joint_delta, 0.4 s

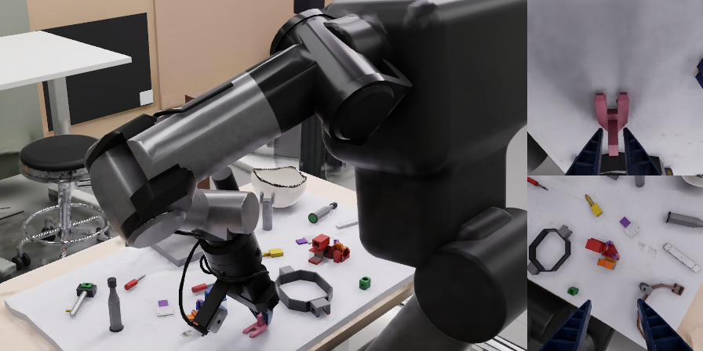R joints 13 -81 -10 -138 98 -67 106, 257 -257 224, 20 33 -92, 43 -88 -22, 45. L joints -37 60 -76 -115 52 43 -68, 214 111 22, 1 -37 -93, 100 2 0, 19. Camera -554 884 768, 65 -65 -40, -71 -70 0

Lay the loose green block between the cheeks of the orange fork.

R500500500500500500500493 L498506501492502501498499
